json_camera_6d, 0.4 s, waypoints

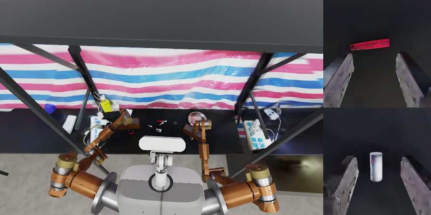R 241 238 1357, 6 47 88, 84 45 -30, 30. L -239 177 1352, 1 53 84, 100 -7 2, 30. Camera 1280, 0 -56 -83
{"right": {"position": [0.241, 0.238, 1.357], "rotation": [0.540, -0.757, 0.369, 0.840, 0.451, -0.303], "gripper": 0.030}, "left": {"position": [-0.239, 0.177, 1.352], "rotation": [-0.069, -0.843, 0.534, 0.998, -0.066, 0.024], "gripper": 0.030}}

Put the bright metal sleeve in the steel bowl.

{"right": {"position": [0.240, 0.240, 1.362], "rotation": [0.535, -0.760, 0.369, 0.843, 0.450, -0.295], "gripper": 0.028}, "left": {"position": [-0.239, 0.180, 1.353], "rotation": [-0.072, -0.840, 0.538, 0.997, -0.069, 0.026], "gripper": 0.029}}
